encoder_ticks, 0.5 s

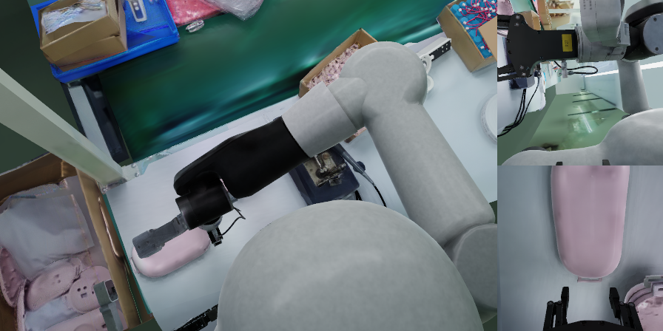R joints 86 3 -110 -96 95 66 -12, 257 81 56, 0 7 -100, 100 3 0, 53. L joints -55 85 134 -113 -101 2 -70, 89 134 180, 11 -99 10, -6 9 99, 50. Camera 123 47 1084, 21 -9 -97, -41 -91 0
3029,2085,793,951,3126,2793,1914,53,1426,3012,3570,766,896,2068,1257,50

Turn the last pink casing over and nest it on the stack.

3036,2058,711,984,3102,2712,1952,52,1426,3012,3570,766,896,2069,1257,51
